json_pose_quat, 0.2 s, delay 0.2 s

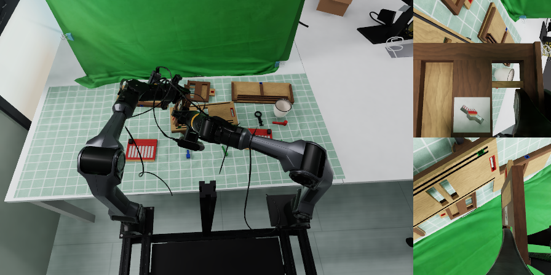R 294 87 260, 67 31 -67, 8 87 49, 37. L 409 95 246, 41 -71 -57, 31 -48 82, 14. Camera -170 45 951, 48 -3 -88, -5 -100 1
{"right": {"position": [0.294, 0.087, 0.260], "rotation": [0.341, 0.128, 0.905, 0.220], "gripper": 0.037}, "left": {"position": [0.409, 0.095, 0.246], "rotation": [0.449, 0.853, 0.241, 0.114], "gripper": 0.014}}

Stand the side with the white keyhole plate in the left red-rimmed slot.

{"right": {"position": [0.317, 0.098, 0.237], "rotation": [0.338, 0.124, 0.906, 0.223], "gripper": 0.038}, "left": {"gripper": 0.000}}
